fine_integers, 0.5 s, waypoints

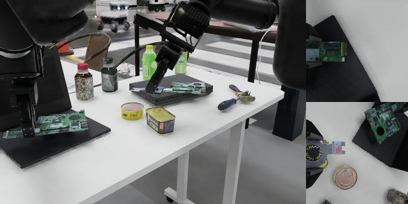R 400 16 137, 36 27 -89, 57 -82 -2, 50. L 518 330 65, 0 1 -100, 89 -45 0, 36. Camera -190 567 413, 68 -63 -37, -68 -73 0
40034,1567,13676,-27774,-8672,-6574,5029,51818,32992,6451,-26660,-16478,-164,3629

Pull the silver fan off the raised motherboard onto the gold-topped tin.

37414,-83,9668,-28590,-6420,-6742,3626,52667,34292,2602,-26639,-16531,-188,1964
